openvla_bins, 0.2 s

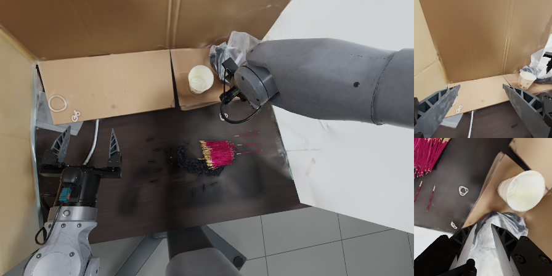R 80 -149 649, -12 -15 98, -61 -77 -19, 27. L -246 -11 480, -3 -92 39, 98 6 21, 83. Camera 713, 21 -11 -97

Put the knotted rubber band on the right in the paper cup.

145 135 141 139 142 118 88 128 128 128 128 128 128 255
